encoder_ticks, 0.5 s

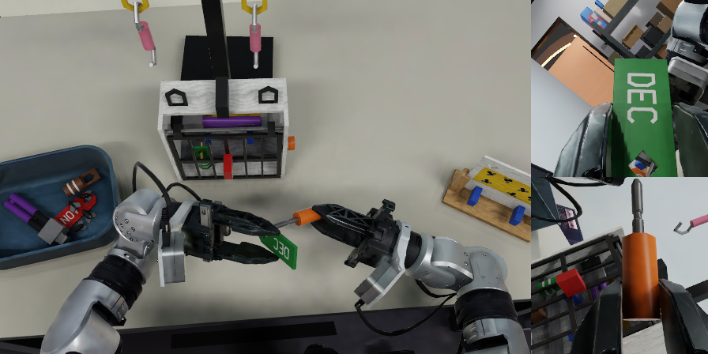R joints -23 -36 8 34 -47 -80 -14, 265 -76 139, 37 90 22, 21 -31 93, 17. L joints -46 29 -47 35 -57 -72 -84, 218 -11 183, -35 -92 20, -62 6 -78, 29. Camera 64 3 709, 41 -2 -91, -6 -100 0
1786,1644,2137,2439,1518,1135,1883,17,1526,2374,1517,2442,1404,1226,1092,29

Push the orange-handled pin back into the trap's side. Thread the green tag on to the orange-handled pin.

1786,1644,2137,2439,1518,1135,1883,0,1530,2366,1514,2461,1411,1226,1115,0
